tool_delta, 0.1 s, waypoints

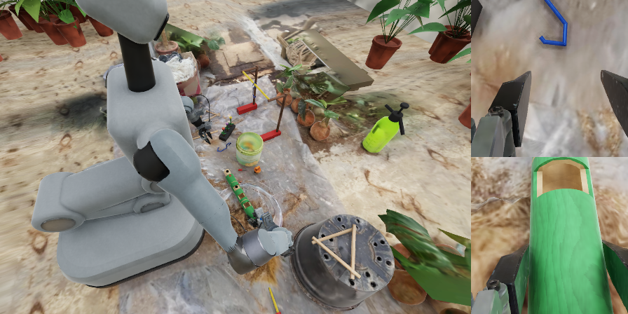R 91 1121 436, -34 68 64, 88 0 47, 52. L -169 1060 925, 43 89 -15, -14 -10 -99, 51. Camera 1149, 0 80 60, 100 0 0

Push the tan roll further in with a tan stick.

R500500500499500501459 L460448474516491473497
